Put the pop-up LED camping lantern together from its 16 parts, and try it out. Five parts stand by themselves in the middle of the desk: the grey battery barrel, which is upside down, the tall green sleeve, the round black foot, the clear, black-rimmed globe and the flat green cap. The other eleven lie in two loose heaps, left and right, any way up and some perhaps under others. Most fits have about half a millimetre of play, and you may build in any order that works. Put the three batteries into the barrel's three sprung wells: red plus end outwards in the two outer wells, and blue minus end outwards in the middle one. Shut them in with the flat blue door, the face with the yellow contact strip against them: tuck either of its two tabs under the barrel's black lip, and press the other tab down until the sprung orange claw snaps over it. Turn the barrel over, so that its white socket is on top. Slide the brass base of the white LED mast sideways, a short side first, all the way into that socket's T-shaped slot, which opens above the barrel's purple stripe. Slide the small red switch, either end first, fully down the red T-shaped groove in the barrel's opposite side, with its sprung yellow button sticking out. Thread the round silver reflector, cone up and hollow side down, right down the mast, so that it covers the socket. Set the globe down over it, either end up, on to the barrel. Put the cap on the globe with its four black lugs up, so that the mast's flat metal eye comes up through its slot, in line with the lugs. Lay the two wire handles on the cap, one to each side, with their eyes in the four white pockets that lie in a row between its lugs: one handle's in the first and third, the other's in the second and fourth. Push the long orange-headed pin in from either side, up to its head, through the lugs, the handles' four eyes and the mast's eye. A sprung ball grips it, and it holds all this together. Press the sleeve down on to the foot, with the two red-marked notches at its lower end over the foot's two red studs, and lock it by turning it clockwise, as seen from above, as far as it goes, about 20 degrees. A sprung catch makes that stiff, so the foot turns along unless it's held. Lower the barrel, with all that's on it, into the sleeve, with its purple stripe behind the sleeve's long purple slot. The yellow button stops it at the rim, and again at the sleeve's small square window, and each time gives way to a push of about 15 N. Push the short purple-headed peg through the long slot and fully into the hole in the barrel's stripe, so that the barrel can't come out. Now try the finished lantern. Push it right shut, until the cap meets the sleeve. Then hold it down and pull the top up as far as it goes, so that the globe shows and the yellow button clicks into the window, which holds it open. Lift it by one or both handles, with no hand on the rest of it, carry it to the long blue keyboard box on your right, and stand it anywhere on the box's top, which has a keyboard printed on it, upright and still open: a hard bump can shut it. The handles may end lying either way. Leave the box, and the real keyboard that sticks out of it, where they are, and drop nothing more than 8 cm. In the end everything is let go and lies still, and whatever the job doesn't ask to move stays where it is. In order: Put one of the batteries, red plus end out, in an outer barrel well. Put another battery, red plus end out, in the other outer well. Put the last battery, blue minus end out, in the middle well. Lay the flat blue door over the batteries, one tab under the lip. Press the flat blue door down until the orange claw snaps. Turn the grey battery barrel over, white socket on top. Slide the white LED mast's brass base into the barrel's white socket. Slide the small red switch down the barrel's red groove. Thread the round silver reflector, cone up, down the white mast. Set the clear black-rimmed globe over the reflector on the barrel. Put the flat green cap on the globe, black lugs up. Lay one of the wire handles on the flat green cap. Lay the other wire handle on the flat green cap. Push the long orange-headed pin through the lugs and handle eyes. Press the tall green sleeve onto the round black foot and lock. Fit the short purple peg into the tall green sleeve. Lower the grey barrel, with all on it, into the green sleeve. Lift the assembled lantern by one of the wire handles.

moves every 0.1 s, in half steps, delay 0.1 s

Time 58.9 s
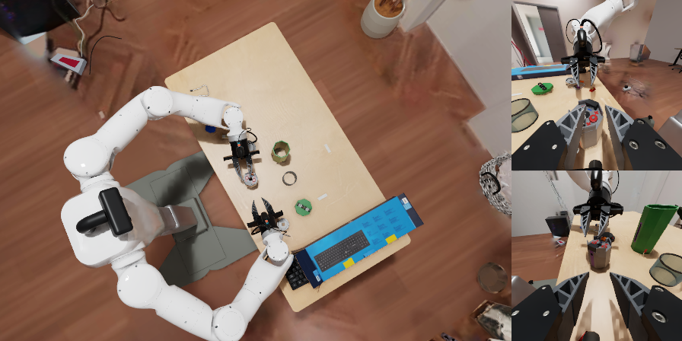C581 R505836270468551580593500537035e482757170 L493829291522534409403500477028e414761346

L482490549530514493500
L479506556535514493500
L480506557535514493500
L479508556535514493500
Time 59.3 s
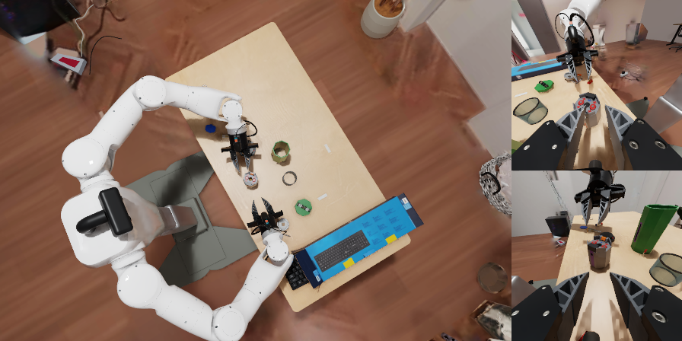C581 R505836270468551580593500537035e482757170 L489827300516551416401508487029e412751351

L479508555535514493500
L479506556535514493500
L479506556535514493500e477474515
L481506555535514493500e475478514
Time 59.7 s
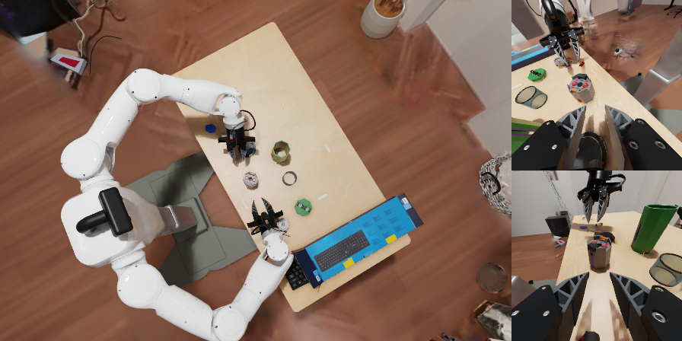C581 R505836270468551580593500537035e482757170 L484829311510570430401515500029e409744354

L481504551533514492500
L483502552534516490500
L479506555535516493500
L478506554535514493500
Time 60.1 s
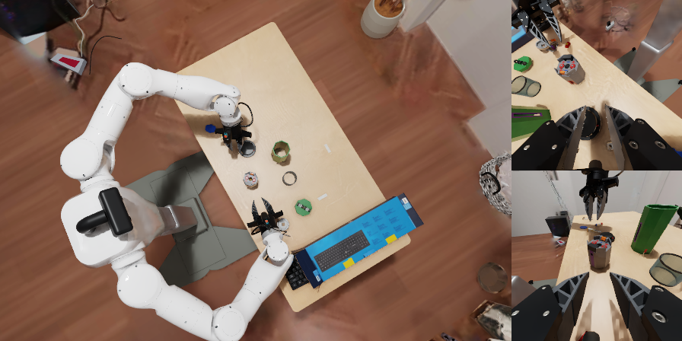C581 R505836270468551580593500537035e482757170 L480831322508585448403518516029e405739356

L478506554533514492500
L478506554533514492500
L479506555535514493500
L479504552535516493500
